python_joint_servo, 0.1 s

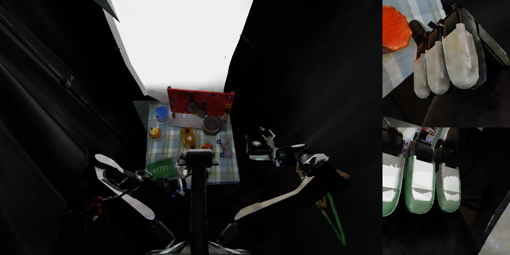R joints -77 -28 61 -58 58 -144, 419 -291 168, 92 -5 -39, 24 -72 65, 58, tips 48 120 71, 59 42 84, 27 85 -5, 45 78 -12, 57 81 -32. L joints 59 -72 36 16 -39 150, 283 -15 49, 48 -23 -85, -14 -97 18, 61, tips 35 -116 75, 39 -32 84, 18 -76 6, 34 -76 -8, 48 -75 -21. Camera -30 3 1076, 47 2 -88, 1 -100 -1
right.servo_j([-1.351, -0.491, 1.063, -1.010, 1.007, -2.517])
right.gripper.move(0.058)
right.move_thumb(0.048, 0.120, 0.071)
right.move_index(0.059, 0.042, 0.084)
right.move_middle(0.027, 0.085, -0.005)
right.move_ring(0.045, 0.078, -0.012)
right.move_little(0.057, 0.081, -0.032)
left.servo_j([1.035, -1.256, 0.628, 0.276, -0.689, 2.614])
left.gripper.move(0.061)
left.move_thumb(0.035, -0.116, 0.075)
left.move_index(0.039, -0.032, 0.084)
left.move_middle(0.018, -0.076, 0.006)
left.move_ring(0.034, -0.076, -0.008)
left.move_little(0.048, -0.075, -0.021)

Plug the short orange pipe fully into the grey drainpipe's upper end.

right.gripper.move(0.063)
right.move_index(0.059, 0.043, 0.084)
left.servo_j([1.031, -1.266, 0.627, 0.251, -0.686, 2.637])
left.gripper.move(0.017)
left.move_thumb(0.036, -0.106, 0.074)
left.move_index(0.040, -0.043, 0.081)
